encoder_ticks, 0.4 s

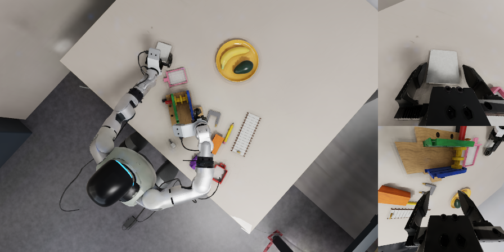R joints -81 -43 70 18 -1 -14 64, 353 -31 137, 24 35 -90, 48 77 43, 64. L joints -51 28 -27 73 -57 4 16, 453 301 18, 78 39 -50, 46 -89 2, 82. Camera 266 -65 1327, 3 3 -100, 71 -70 0
1123,1555,2845,2248,2042,1892,2780,64,1472,2370,1737,2878,1401,2096,2233,82

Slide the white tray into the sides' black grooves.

1123,1555,2845,2248,2042,1892,2780,64,1462,2362,1732,2912,1410,2087,2223,25
